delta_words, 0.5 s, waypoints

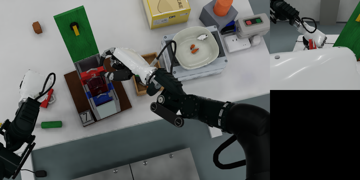R -100 918 341, -97 16 -18, -19 -2 98, 13, tips -26 127 158, -33 166 176, -33 125 126, -53 131 115, -72 137 105. L -304 1060 311, -10 99 3, 28 0 96, 86, tips 27 97 192, 26 212 197, 39 130 153, 60 135 147, 81 139 140. Camera 1118, 0 96 29, 100 0 0

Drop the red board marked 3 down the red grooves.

R left 1 down 7 away 1 tipaway 1 close 13i500500500 L down 1 away 1 tipleft 1 open 5i500499500
